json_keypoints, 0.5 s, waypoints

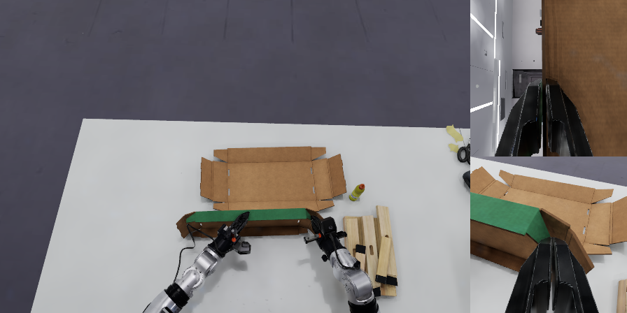R 338 -168 146, 84 30 -45, 31 -95 -3, 0. L 345 23 155, 78 -63 -3, -4 -1 -100, 3. Camera 42 37 1137, 45 2 -89, 1 -100 -2
{"right": {"points": [236.4, -203.8, 199.4, 334.6, -158.8, 146.1, 340.8, -177.7, 145.4]}, "left": {"points": [252.2, 98.2, 158.5, 344.9, 22.5, 144.1, 345.8, 22.7, 166.6]}}

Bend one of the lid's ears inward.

{"right": {"points": [217.0, -209.8, 185.2, 308.9, -159.2, 126.0, 316.5, -177.6, 125.5]}, "left": {"points": [252.2, 99.4, 153.4, 343.9, 23.0, 137.5, 345.2, 23.0, 157.5]}}
